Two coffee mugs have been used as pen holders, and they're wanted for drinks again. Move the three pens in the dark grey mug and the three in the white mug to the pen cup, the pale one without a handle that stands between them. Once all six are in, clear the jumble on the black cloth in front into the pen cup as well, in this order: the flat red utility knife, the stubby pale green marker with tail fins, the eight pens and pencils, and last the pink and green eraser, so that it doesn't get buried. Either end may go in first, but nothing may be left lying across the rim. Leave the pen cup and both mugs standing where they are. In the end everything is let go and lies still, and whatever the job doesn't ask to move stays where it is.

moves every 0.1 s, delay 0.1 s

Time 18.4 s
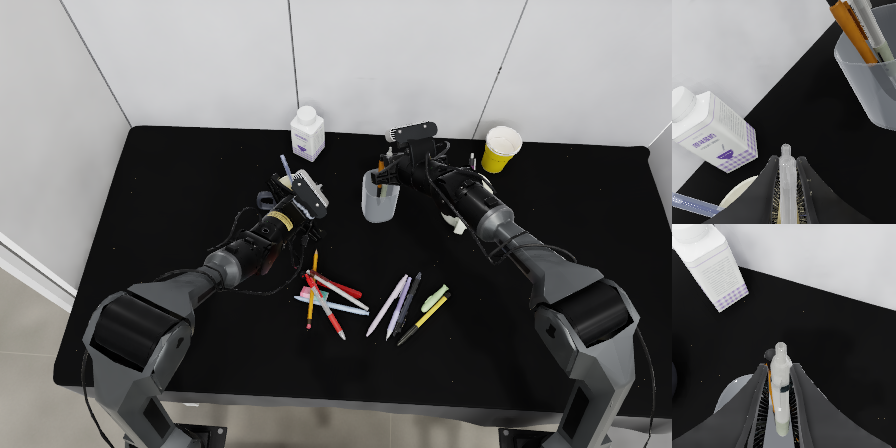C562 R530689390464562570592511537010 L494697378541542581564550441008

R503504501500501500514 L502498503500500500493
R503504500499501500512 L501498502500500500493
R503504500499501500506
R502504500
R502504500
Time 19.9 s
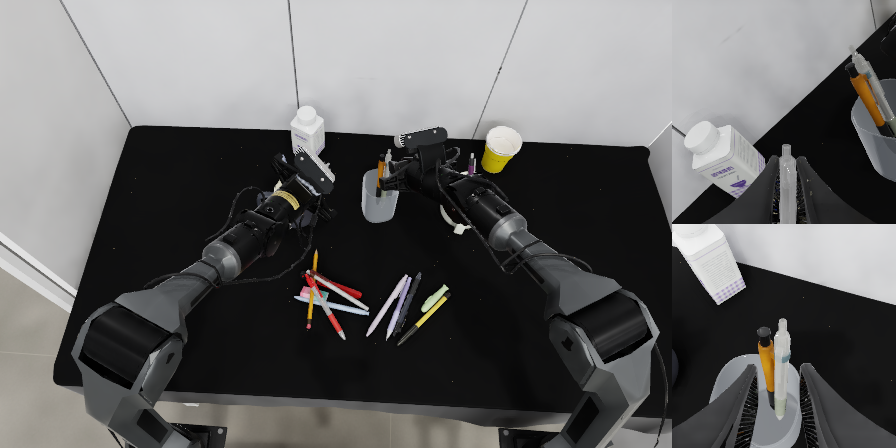C562 R534687384465561571592510537022 L498681380542539582571541443008

R519492487511495493505 L486468504498492484493
R523494486515495491505 L484465505497491483493
R528495483519494489505 L493460507496492481493
R530494483520494488500 L503456508496493479493
R528494484519495488500 L518464509496496480493
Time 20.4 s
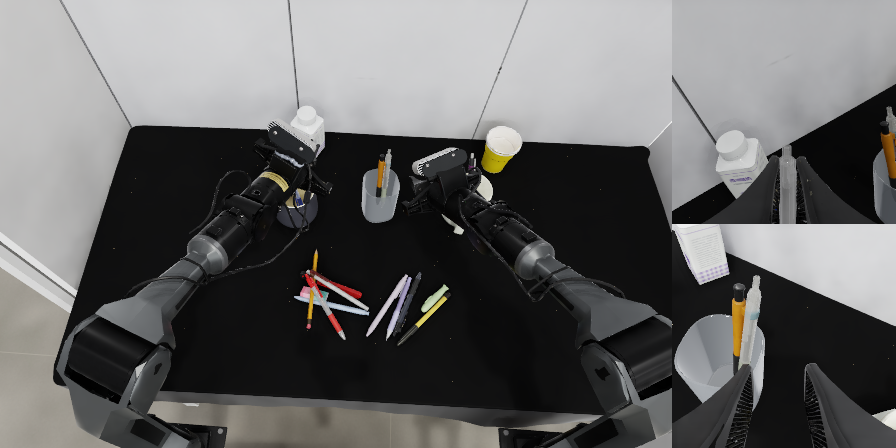C562 R544687377467554578589491544027 L494668383540534585585520452008

R526494486519496488500 L530473509495499481493
R521494489516498489500 L532486507495501486493
R521497491514498491505 L536496507495502489493
R520499493513498491505 L538501507496503490493
R519501494513498492500 L538501506497504492493
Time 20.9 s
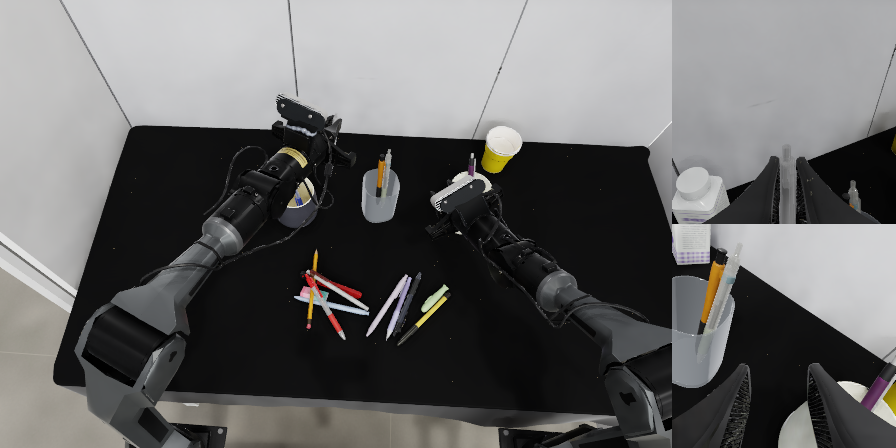C562 R554688372469542585583469546031 L505659388546530584588497452008

R511498496509498494500 L526501503499503495493
R509499497509499494500 L521501501500502497493
R509501497508499494500 L519501501500502498493
R511502497508500494500 L520500501500502498493
R510503498507500495500 L518500501501502498493
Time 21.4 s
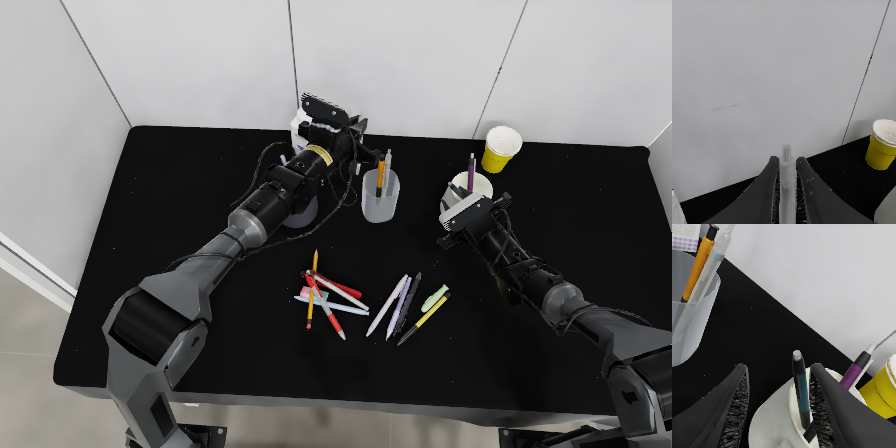C562 R559690370470534589579456543032 L515661389551529581586491450008

R508504499506500496500 L515500500
R507504500504500496500 L512500500501502499493
R505504500503500496500 L511498500
R505505499503500496500 L511498499
R505505499504500496500 L512498499501502499493
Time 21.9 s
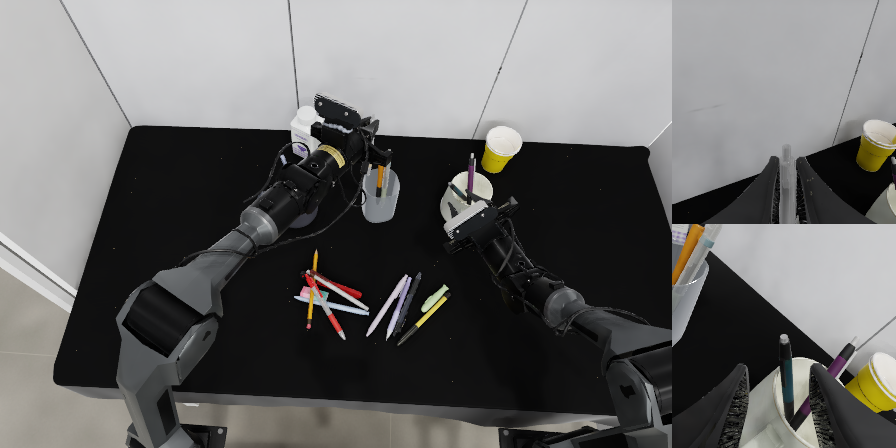C562 R562691369472530591577450540032 L520663390552529580585490448008

R506505499504500496500 L511498499
R504503500502500497500 L508497499
R502502500 L505497498
L504497498
L503497498
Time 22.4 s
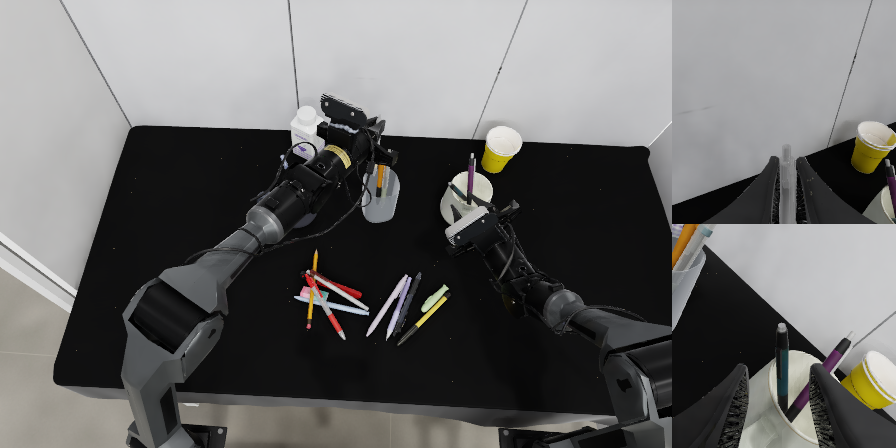C562 R563692369472528592575447539032 L523663390553529579584489447008

L503497498
L503497498
L502497499
L502498499
hold
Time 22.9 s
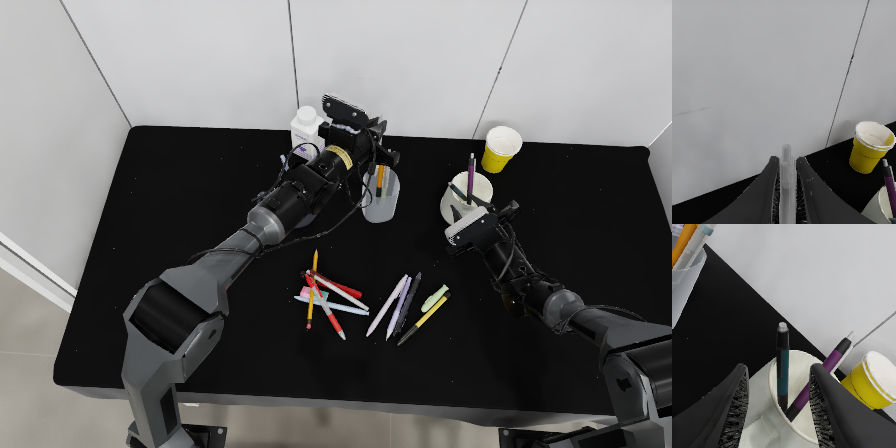C562 R563693369472528592575446539032 L523663390554529579584490447008

hold
hold
hold
hold
R499500506 L500504500500500499505
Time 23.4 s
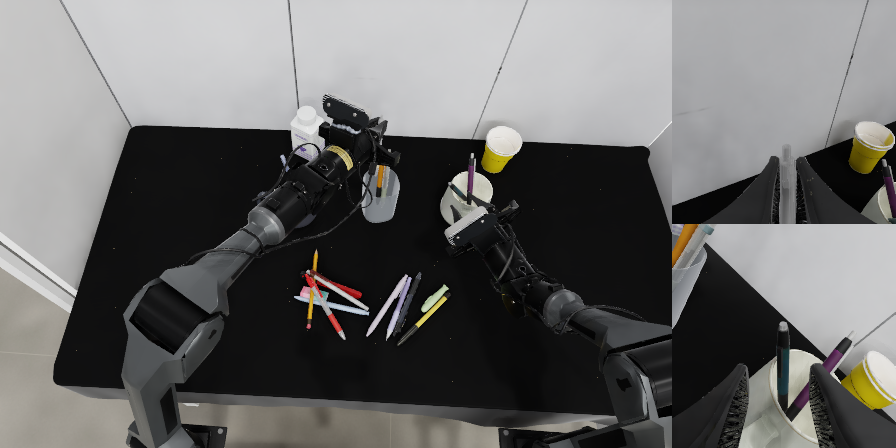C562 R563693369472528592574446539032 L523663390554529579584490447008

R497501511501500501500 L500510500
R494502520 L500523500499500499508
R492500527502501502500 L500534501
R492498528503501502500 L499541502
R492497525 L498544503
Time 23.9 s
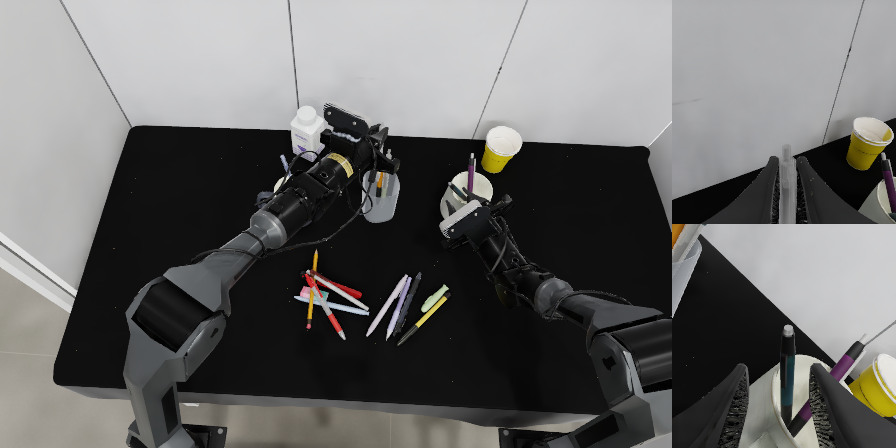C562 R562696374473529592574446539032 L524669389555528579583488446008

R493496518 L497542503
R495495512 L497539503
R496495507502500501467 L497533503
R497495504501500501467 L496529503
R497494503501500501483 L496522503
